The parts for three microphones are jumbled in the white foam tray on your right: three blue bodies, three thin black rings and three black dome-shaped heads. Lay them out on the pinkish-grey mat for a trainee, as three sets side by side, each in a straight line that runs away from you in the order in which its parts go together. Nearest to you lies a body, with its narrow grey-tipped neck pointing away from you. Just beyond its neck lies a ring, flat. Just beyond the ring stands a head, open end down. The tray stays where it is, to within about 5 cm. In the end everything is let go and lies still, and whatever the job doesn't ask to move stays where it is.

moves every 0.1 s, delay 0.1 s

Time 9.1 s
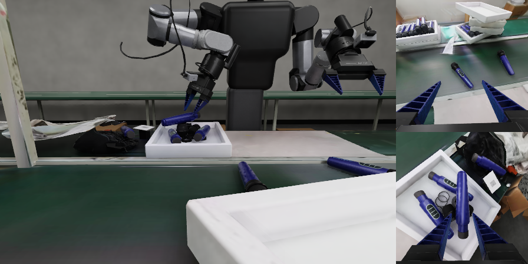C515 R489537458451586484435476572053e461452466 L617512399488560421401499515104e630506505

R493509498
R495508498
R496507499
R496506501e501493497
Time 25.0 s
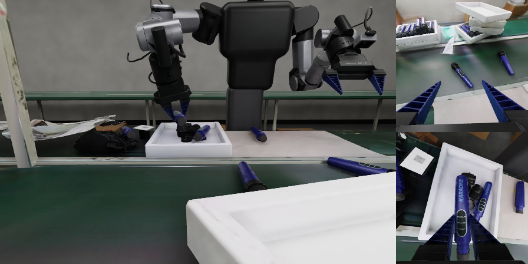C515 R484537434510586550595477521034e466451461 L617512399488560421401499515104e630506505

R533494512500502500490
R533499513499503499490
R533502516500503499490
R519501510e498495500
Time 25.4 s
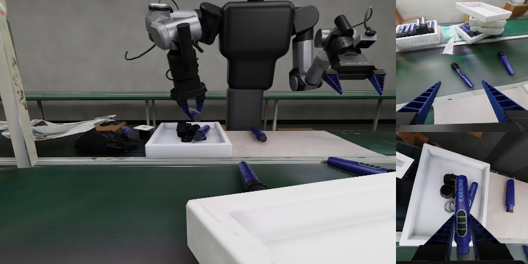C515 R497535439511586550596477517034e464450463 L617512399488560421401499515104e630506505

R520503510500501499490e499496500
R524505513499503501490
R532506518500503500490
R518504512
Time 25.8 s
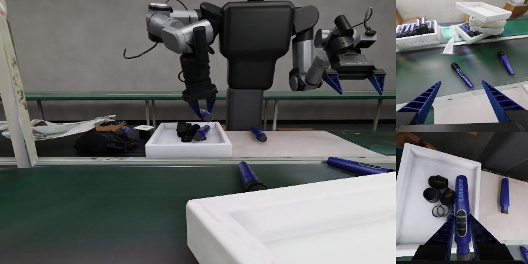C515 R506537443513586549596478514034e463450464 L617512399488560421401499515104e630506505

R518506512500501500490
R525509514500503501490
R532510519501502500490
R519506512
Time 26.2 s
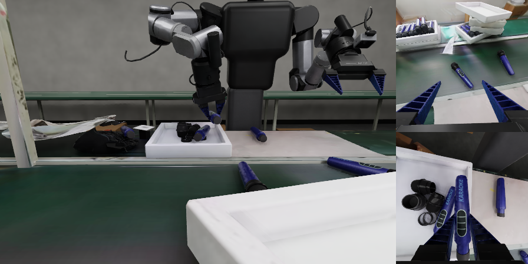C515 R517540449514586548597479509034e464452463 L617512399488560421401499515104e630506505

R518507512500501499490
R524510515500503500490
R530512520501503500490
R518507512
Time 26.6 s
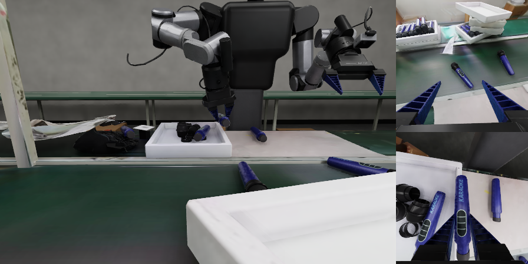C515 R526544455516586548598479506034e466456463 L617512399488560421401499515104e630506505

R517508512500501500490e505512501
R523512514500503500490
R532512520501503499490
R518507511
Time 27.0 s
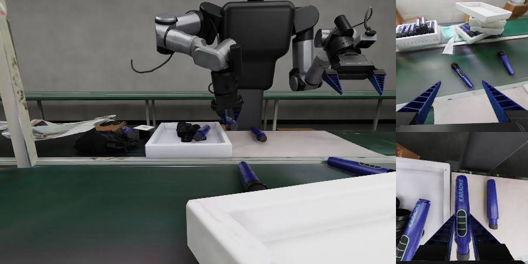C515 R535549460517586547598479502034e469461462 L617512399488560421401499515104e630506505

R515509511500501499490
R515513510500502500490
R517513514501502500490
R514510509
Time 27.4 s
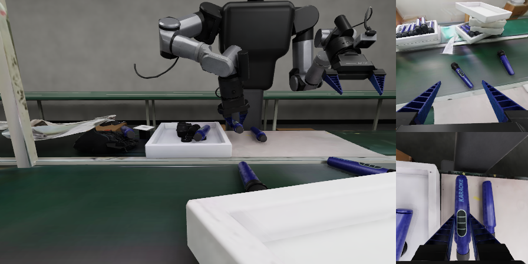C515 R541553465519586547598479500034e473465462 L617512399488560421401499515104e630506505

R508506506
R504507503
R501510501
R500509501
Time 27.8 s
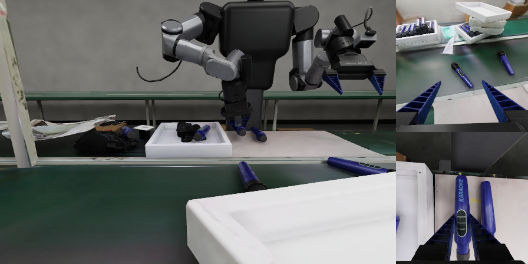C515 R544557466519586547598479499034e475467462 L617512399488560421401499515104e630506505

R500507500
R501506500
R501506501
R500506501
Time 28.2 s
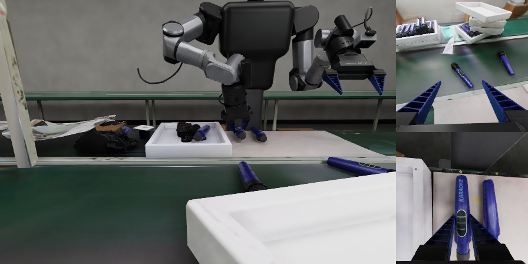C515 R544560467519586547598479499034e476469462 L617512399488560421401499515104e630506505

R500506500e501508505
R500503500e500507504
R501500500
hold
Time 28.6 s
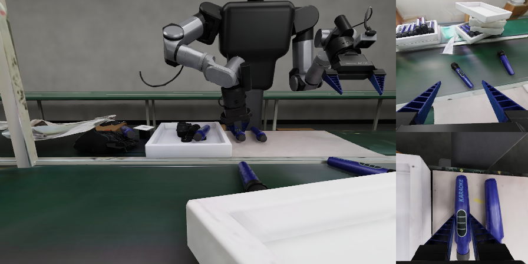C515 R544562467519586547598479499034e476471463 L617512399488560421401499515104e630506505

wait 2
R501499500500500500514
R501499500500500500512
R500493499500500500510
R499488497
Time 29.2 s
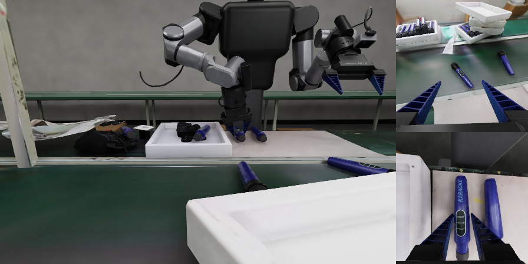C515 R544561467519586547598479499045e476471463 L617512399488560421401499515104e630506505

R496486494498493497500
R495486494495485494500
R493486493495483493500
R492487492495482494500
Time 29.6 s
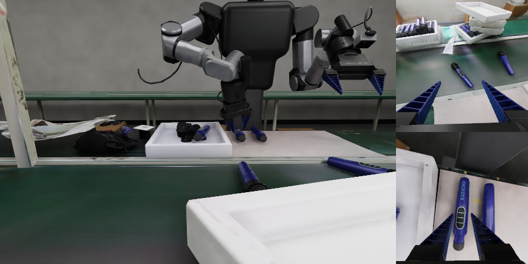C515 R543556465517587546595474514045e474468463 L617512399488560421401499515104e630506505

R491488491495483494500
R492488492495483494500e495496502
R490489491496482494500e495497502
R491491492496482494500
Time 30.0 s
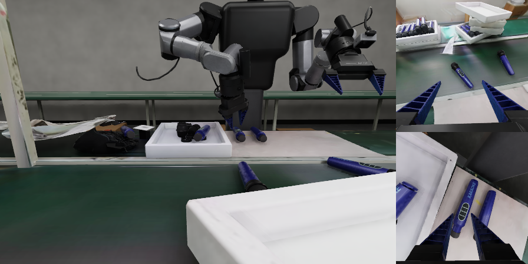C515 R539551462513589544585467541045e472465462 L617512399488560421401499515104e630506505

R489491491496483494500
R490490491496482494500
R490490491496483495500
R490491490496483495500
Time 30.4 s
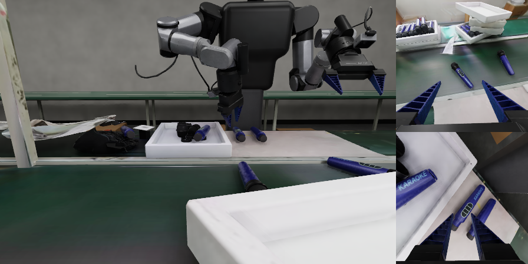C515 R535548459509590542568463564045e471463462 L617512399488560421401499515104e630506505

R489491490497482494500
R489491490497482494500
R488492490497483495500
R489492491497483495500
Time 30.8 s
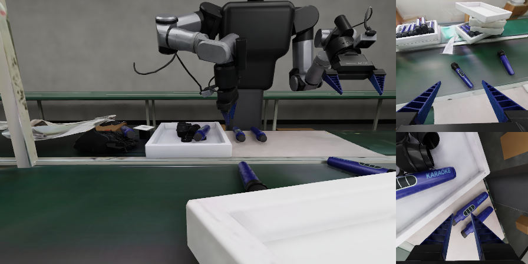C515 R531545456506591540544461581045e470460461 L617512399488560421401499515104e630506505

R489492490497482495500
R489491490498482495500e500499500
R488492490498482496500e500500500
R489493491498482495500
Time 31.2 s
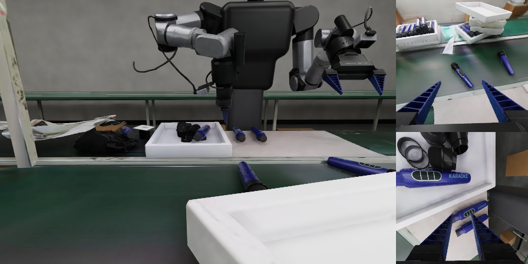C515 R526541452502592538517462591045e470458461 L617512399488560421401499515104e630506505

R490493491498482495500
R489492489498482496500
R488493490499482496500
R488493491499482496500
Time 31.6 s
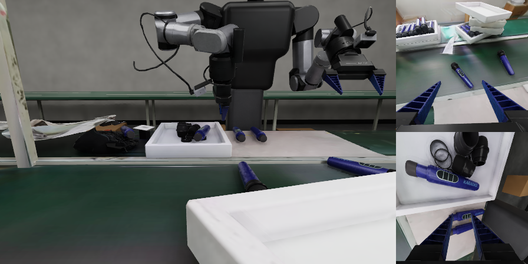C515 R523539449499593536491464593045e470457460 L617512399488560421401499515104e630506505

R488494491499482496500
R488494490499482496500
R488494489499482496500
R487494490499482496500
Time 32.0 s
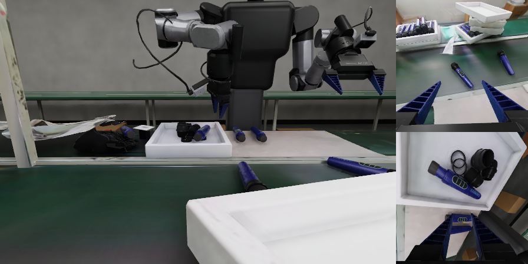C515 R518537445494594534460467585045e470455459 L617512399488560421401499515104e630506505

R487495490500482497500
R486495490500482497500e502487495
R487497490500482497500e502487495
R485498490500482497500
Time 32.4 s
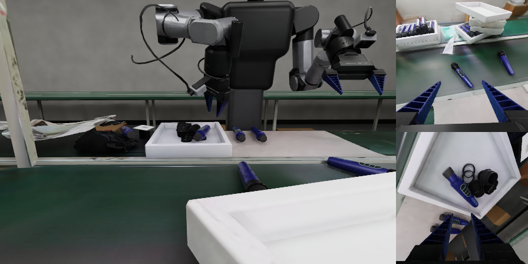C515 R513535442491594532436470570045e471452458 L617512399488560421401499515104e630506505

R486501491500481497500
R486502492501481497500
R492502496501490499500
R496505497500492499500
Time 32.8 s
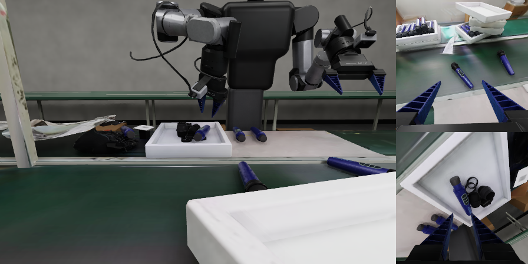C515 R507535438487594530418473551045e472451457 L617512399488560421401499515104e630506505

R496507498500488498500e504495496
R496508499501488498500e504495496
R496503499501494500500
R499504499500496500500
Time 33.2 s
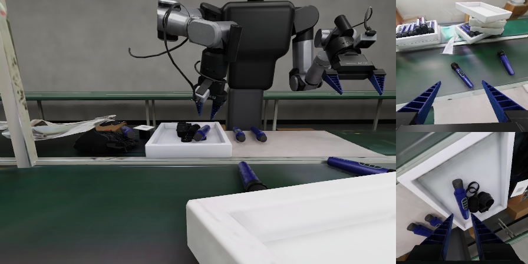C515 R506538438485594529411474538045e473450456 L617512399488560421401499515104e630506505

R499505499500493499500
R499506501500492499500
R499506502501493499500
R500507502501492499500
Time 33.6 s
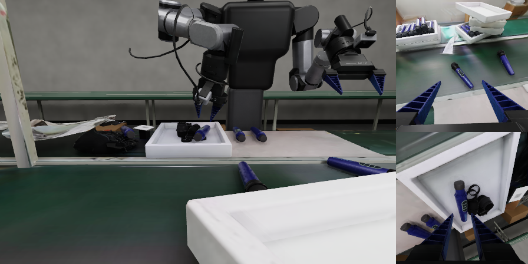C515 R505540438483595528408475529045e474450456 L617512399488560421401499515104e630506505

R499505500500495499500
R500502501e501495498
Re501495498
R498499499
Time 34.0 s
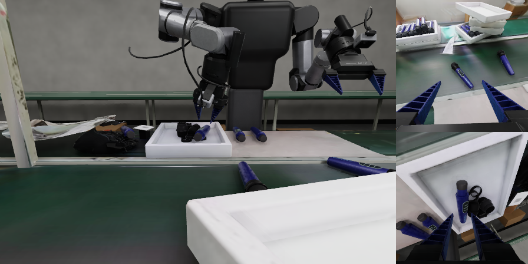C515 R506541438483595527406476523045e474450455 L617512399488560421401499515104e630506505

hold
hold
R497510503
R495519506
R494522508
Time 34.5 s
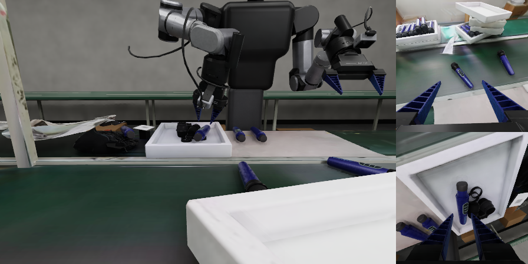C515 R505543438483595527406476524045e474451456 L617512399488560421401499515104e630506505

R497517506
R498514505
R498512504
R499510504
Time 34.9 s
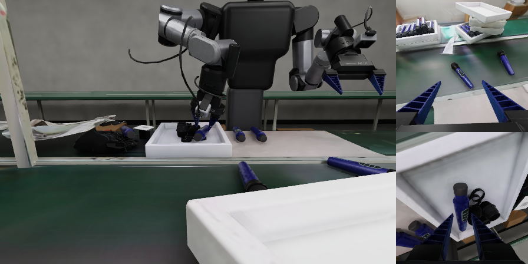C515 R503550441483595527406476524045e474454457 L617512399488560421401499515104e630506505

R499508503
R499507502
R499507502
R500507503
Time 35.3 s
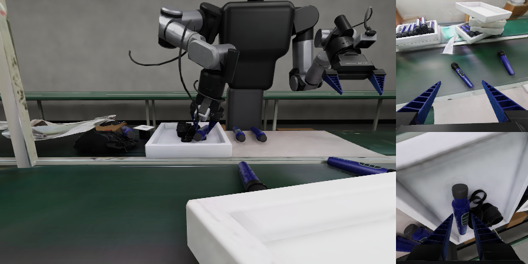C515 R503553441483595527406476524045e474455457 L617512399488560421401499515104e630506505

R500507503
R500504502
R500502501
hold
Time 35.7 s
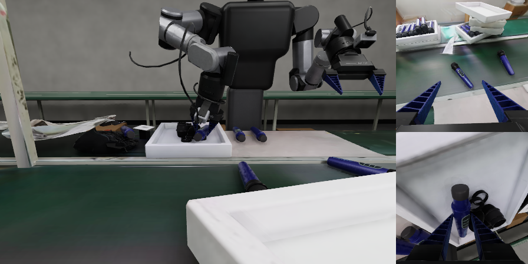C515 R503555442483595527406476524045e474456457 L617512399488560421401499515104e630506505

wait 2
R500501500500500500460
R500501500500500500460
R500500501500500501466
R500500501500500501466
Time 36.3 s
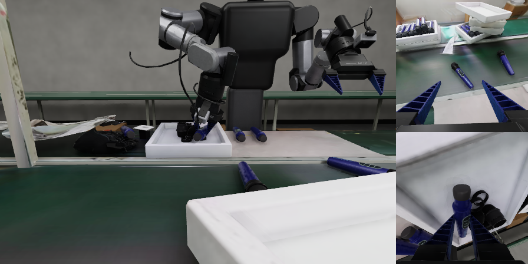C515 R503555442483595527406476524035e474456457 L617512399488560421401499515104e630506505

R500500500500500500466
R501493501
R502487501
R514481502
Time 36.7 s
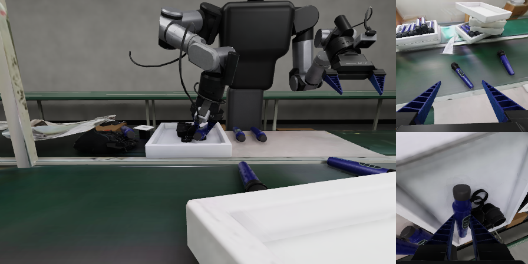C515 R503554443483595527406476524035e474456457 L617512399488560421401499515104e630506505

R526480504
R534484507
R536489508
R536491508500499499490
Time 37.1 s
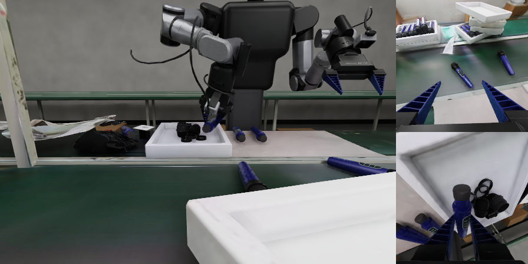C515 R513547445483595527406476525035e477454455 L617512399488560421401499515104e630506505

R523494505
R523496505500498496490
R530496507500497494490
R539495509500496492490
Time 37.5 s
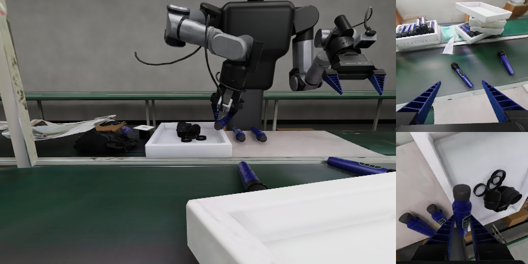C515 R524546448485595527405479523035e481455453 L617512399488560421401499515104e630506505

R525496505500498495490
R524497505500498496490e508508499
R531498506499497494490e511510499
R538498509500497492490
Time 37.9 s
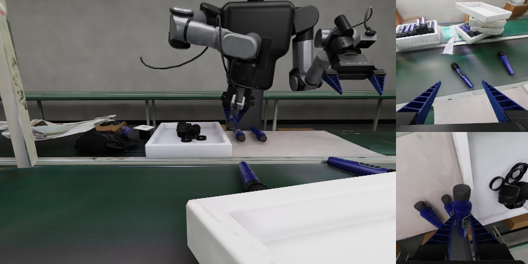C515 R535545450492596526403486519035e485457452 L617512399488560421401499515104e630506505

R524498506500498495490
R524499506500498496490
R531500507499498494490
R538499508499497493490
